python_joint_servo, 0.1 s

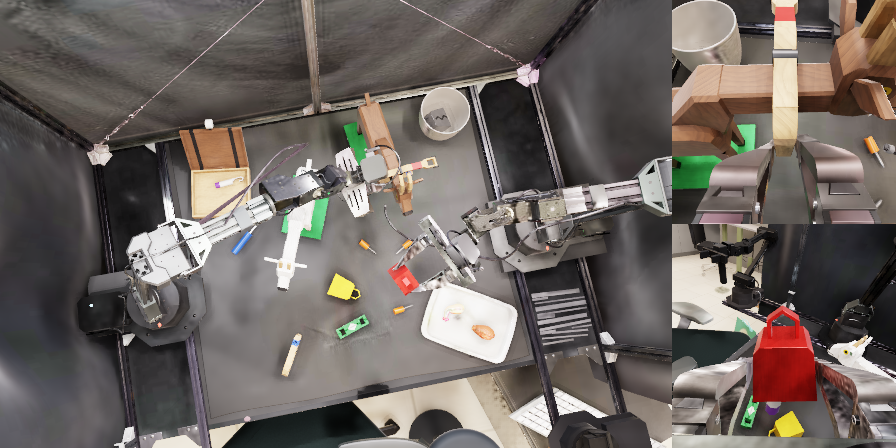R joints -3 -31 41 71 27 -87, -66 -91 338, -38 88 -29, 88 44 18, 49. L joints 20 21 -1 -18 27 25, 169 -100 172, 7 -68 -73, -100 -9 -1, 13. Camera -89 61 1346, 15 -4 -99, -19 -98 1
right.servo_j([-0.052, -0.548, 0.724, 1.232, 0.464, -1.521])
right.gripper.move(0.049)
left.servo_j([0.345, 0.362, -0.016, -0.320, 0.476, 0.431])
left.gripper.move(0.013)

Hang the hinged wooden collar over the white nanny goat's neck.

right.gripper.move(0.039)
left.servo_j([0.342, 0.360, -0.012, -0.311, 0.470, 0.415])
left.gripper.move(0.003)
